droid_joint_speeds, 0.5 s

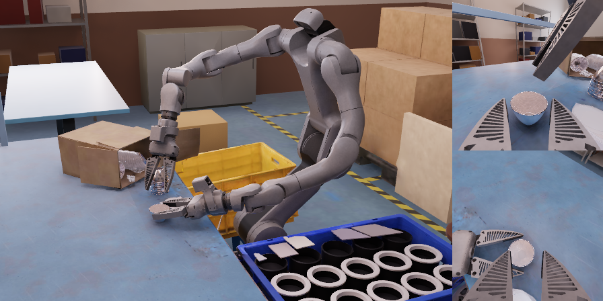R joints 0 -17 -75 -73 69 -62 0, 624 104 115, 31 41 -86, 80 -60 0, 60. L joints 72 30 16 -81 -23 -5 -25, 619 135 41, 79 -56 -26, -58 -82 0, 87. Camera 968 1747 857, -32 -88 -34, -94 34 0

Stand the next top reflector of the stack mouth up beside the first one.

[-0.10, -0.40, 0.16, -0.47, 0.31, -0.12, -0.34, 0.29, 0.08, 0.04, -0.04, -0.09, -0.02, 0.01, 0.00, 0.26]
